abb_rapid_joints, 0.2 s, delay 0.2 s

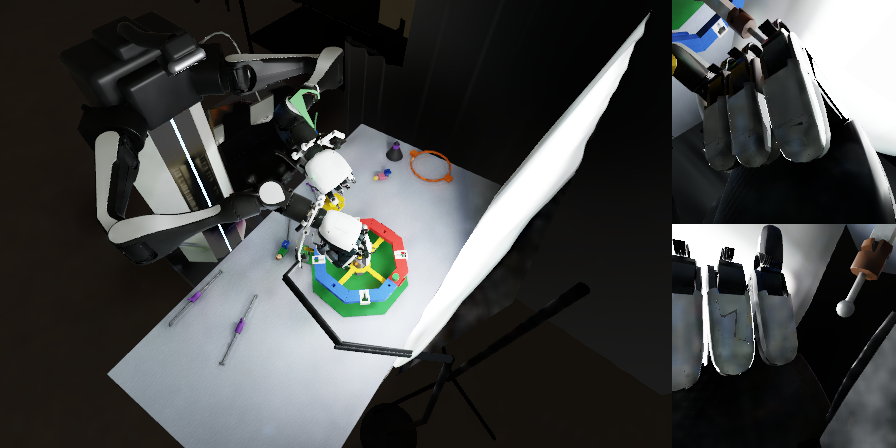R joints 4 -86 70 -62 -46 -8, 533 28 231, 3 38 -92, -93 -34 -17, 90, tips 35 125 70, 36 9 77, 23 74 8, 39 72 -5, 53 72 -17. L joints -15 -61 33 52 71 15, 395 128 257, -1 -30 -96, 99 -11 2, 14, tips 31 -93 69, 31 -52 72, 20 -74 9, 32 -73 -5, 47 -73 -20. Camera 792 -290 1024, -36 40 -84, 74 67 0
T_ROB_R: MoveAbsJ [3.6,-85.5,69.6,-61.9,-45.7,-8.1], vmax, fine, tool0;
T_ROB_R: g_MoveTo 90.4;
T_ROB_R: Set_thumb [35.1,125.4,69.7];
T_ROB_R: Set_index [36.1,8.8,77.3];
T_ROB_R: Set_middle [23.3,73.7,8.1];
T_ROB_R: Set_ring [38.7,71.9,-4.9];
T_ROB_R: Set_little [52.6,72.3,-16.8];
T_ROB_L: MoveAbsJ [-14.6,-60.6,33.1,52.3,70.9,15.2], vmax, fine, tool0;
T_ROB_L: g_MoveTo 13.9;
T_ROB_L: Set_thumb [31.2,-92.8,69.4];
T_ROB_L: Set_index [30.9,-51.6,71.6];
T_ROB_L: Set_middle [19.5,-73.8,8.9];
T_ROB_L: Set_ring [32.2,-72.9,-4.6];
T_ROB_L: Set_little [47.3,-72.7,-19.9];

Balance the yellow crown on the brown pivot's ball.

T_ROB_R: g_MoveTo 95.0;
T_ROB_R: Set_thumb [35.3,124.7,69.8];
T_ROB_R: Set_index [36.3,9.6,77.3];
T_ROB_L: MoveAbsJ [-20.7,-62.5,40.9,50.5,70.0,15.7], vmax, fine, tool0;
T_ROB_L: g_MoveTo 0.0;
T_ROB_L: Set_thumb [31.1,-92.9,69.4];
T_ROB_L: Set_ring [32.1,-72.9,-4.7];
